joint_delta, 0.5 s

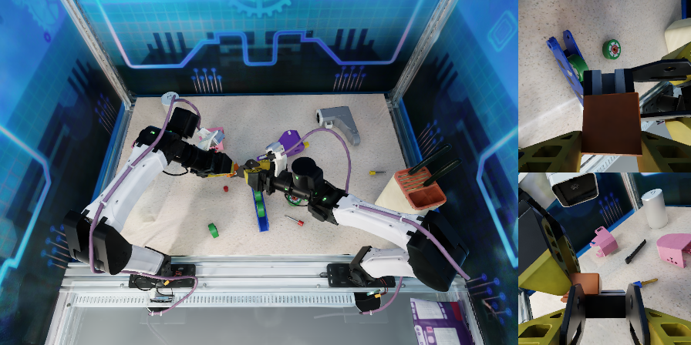R joints 48 72 39 21 -11 22, 251 23 237, 49 85 -21, 74 -53 -40, 40. L joints -21 82 77 -64 38 -18, 248 96 233, 4 -68 -74, -22 -72 65, 34. Camera -164 -8 951, 49 1 -87, 0 -100 -2

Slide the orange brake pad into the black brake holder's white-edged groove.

R497503498499514499487 L495504512482480505488
